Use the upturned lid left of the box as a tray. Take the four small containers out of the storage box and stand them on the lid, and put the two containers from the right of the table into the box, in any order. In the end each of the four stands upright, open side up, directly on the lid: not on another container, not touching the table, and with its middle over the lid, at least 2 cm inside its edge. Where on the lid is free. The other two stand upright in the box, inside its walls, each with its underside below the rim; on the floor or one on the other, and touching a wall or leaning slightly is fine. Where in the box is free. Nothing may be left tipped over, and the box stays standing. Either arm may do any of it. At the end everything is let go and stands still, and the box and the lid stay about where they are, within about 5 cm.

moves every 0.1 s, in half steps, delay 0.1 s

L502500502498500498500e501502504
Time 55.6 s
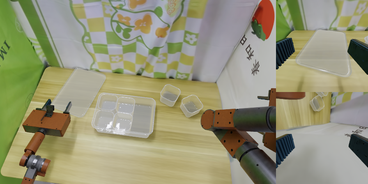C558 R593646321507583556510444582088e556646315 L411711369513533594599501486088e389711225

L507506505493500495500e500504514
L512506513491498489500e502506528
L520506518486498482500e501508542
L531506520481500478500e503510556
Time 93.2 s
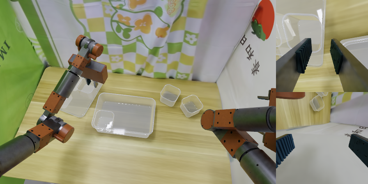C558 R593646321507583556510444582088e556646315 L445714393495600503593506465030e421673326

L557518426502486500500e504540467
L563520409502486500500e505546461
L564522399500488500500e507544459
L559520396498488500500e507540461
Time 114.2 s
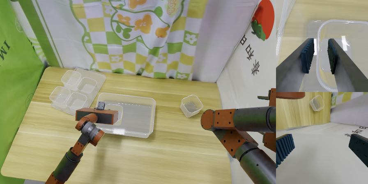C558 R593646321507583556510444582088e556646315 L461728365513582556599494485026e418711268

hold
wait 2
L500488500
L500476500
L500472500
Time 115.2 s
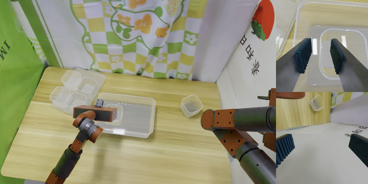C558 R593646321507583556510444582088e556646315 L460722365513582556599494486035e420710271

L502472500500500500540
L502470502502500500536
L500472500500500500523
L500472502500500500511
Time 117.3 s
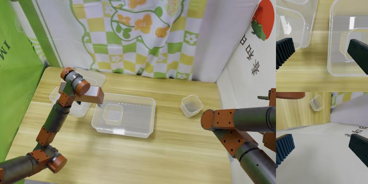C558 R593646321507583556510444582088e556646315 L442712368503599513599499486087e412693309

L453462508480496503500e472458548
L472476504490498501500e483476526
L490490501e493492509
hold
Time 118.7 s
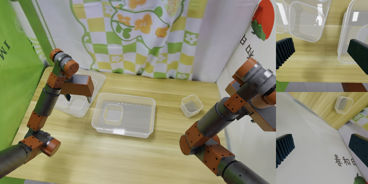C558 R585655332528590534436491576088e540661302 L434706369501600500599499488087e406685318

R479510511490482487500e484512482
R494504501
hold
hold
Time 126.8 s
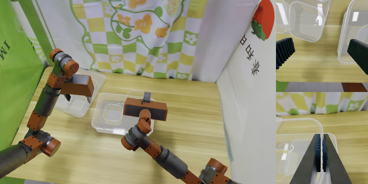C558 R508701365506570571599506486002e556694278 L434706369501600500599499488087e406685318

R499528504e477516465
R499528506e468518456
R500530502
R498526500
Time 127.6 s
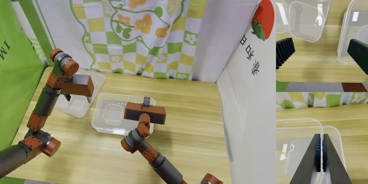C558 R508713366507570571599505486002e552699267 L434706369501600500599499488087e406685318

R500526500
R502528500e487508473
R502520500e480506472
R499522496
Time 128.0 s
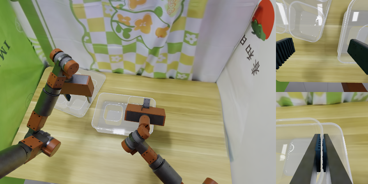C558 R508718367507570571599505486002e551700264 L434706369501600500599499488087e406685318

R500526498
R500528500
R500520500
R502518500e490504483
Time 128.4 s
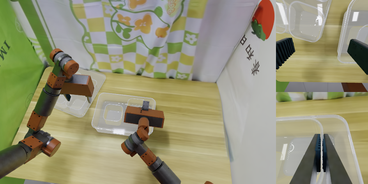C558 R508722367506570571599506486002e550701261 L434706369501600500599499488087e406685318

R500524500e490504481
R499522496
R500512498
R500504500498500500529
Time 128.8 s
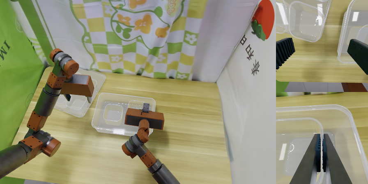C558 R508727367506570571599505486002e550702259 L434706369501600500599499488087e406685318

R500500500498500500529
R500500500500500500520
R500500500500500500508
hold
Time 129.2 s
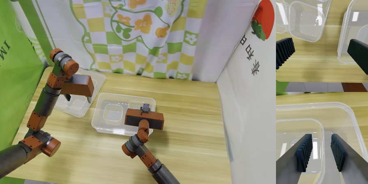C558 R508727366506571570599505486029e550702259 L434706369501600500599499488087e406685318

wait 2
R500488500
R500476500
R500472502
R500472502
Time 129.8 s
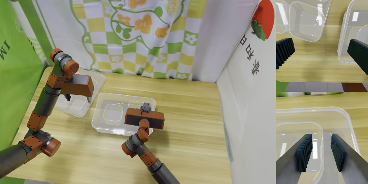C558 R508725366507571570599505486029e549701259 L434706369501600500599499488087e406685318

R500472500e486496498
R498472500500500502540e484494498
R498474500500500502540
R500472500502500500540
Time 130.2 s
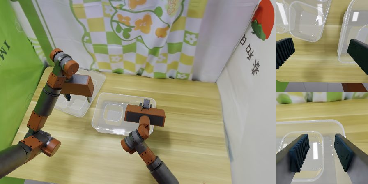C558 R508718367506571570599506486046e547700260 L434706369501600500599499488087e406685318

R500472500500500500536
R500472502500500500523
R498472502500500500511
R498472500
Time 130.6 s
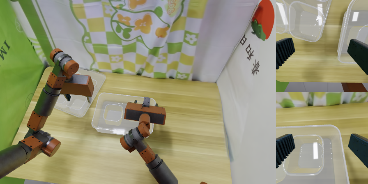C558 R508713366506571570599505486087e545699261 L434706369501600500599499488087e406685318

R500470500
R500474500
R498486502
R500496502
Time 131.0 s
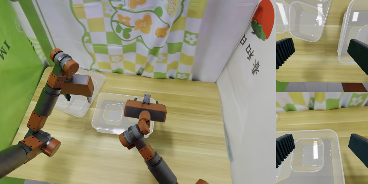C558 R508707366506571570599506485087e543697263 L434706369501600500599499488087e406685318

hold
hold
hold
hold
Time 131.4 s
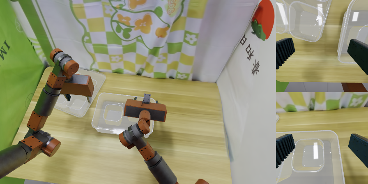C558 R508707366506571570599506486087e543697263 L434706369501600500599499488087e406685318

hold
hold
hold
hold
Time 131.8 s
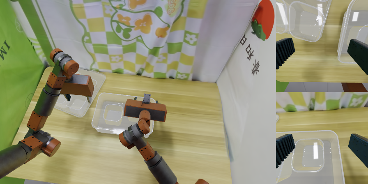C558 R508707366506571570599506486087e543697263 L434706369501600500599499488087e406685318

hold
hold
hold
hold
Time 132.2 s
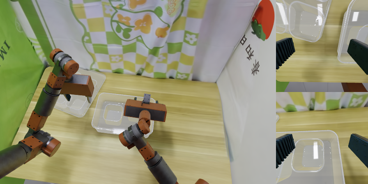C558 R508707366506571570599506486087e543697263 L434706369501600500599499488087e406685318

done
